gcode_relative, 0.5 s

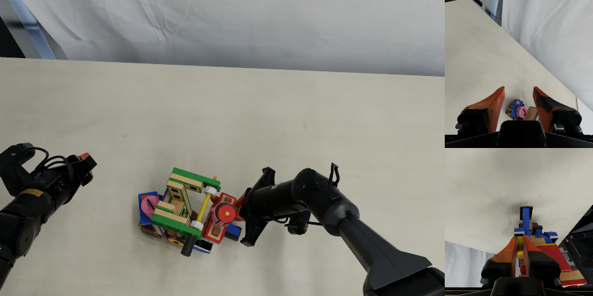R 285 -61 120, 10 55 -83, -96 27 7, 13. L 310 247 248, 75 -9 -66, 35 -79 51, 56. Camera -17 -42 989, 46 2 -89, 4 -100 0

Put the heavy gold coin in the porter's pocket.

T1 G91 G1 X-0.8 Y1.0 Z-2.8 A-0.3 B-0.8 C-0.6 S0.0
T2 G91 G1 X0.0 Y0.0 Z0.0 A0.0 B0.0 C0.0 S56.8
